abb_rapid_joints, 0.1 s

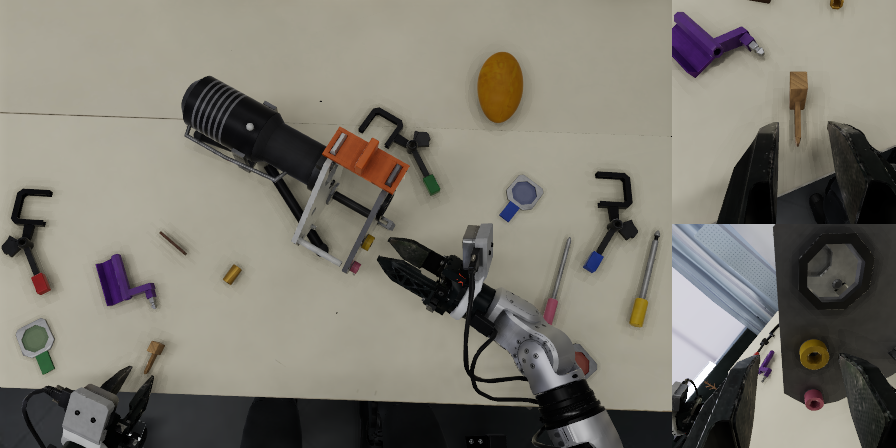R joints -20 -44 22 -1 82 23 35, 294 -51 120, 49 87 1, 63 -34 -70, 42. L joints 48 37 24 -15 -32 -3 -41, 135 271 35, 78 -31 -54, -37 -93 1, 26. Camera 144 13 840, 25 1 -97, 3 -100 0
T_ROB_R: MoveAbsJ [-19.8,-43.6,22.3,-1.0,82.3,22.8,34.9], vmax, fine, tool0;
T_ROB_R: g_MoveTo 42.4;
T_ROB_L: MoveAbsJ [48.0,37.2,24.5,-14.9,-31.5,-3.4,-40.5], vmax, fine, tool0;
T_ROB_L: g_MoveTo 26.0;

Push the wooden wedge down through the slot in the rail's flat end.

T_ROB_R: g_MoveTo 42.2;
T_ROB_L: MoveAbsJ [46.6,37.0,23.5,-13.3,-30.4,-4.4,-40.6], vmax, fine, tool0;
T_ROB_L: g_MoveTo 25.7;
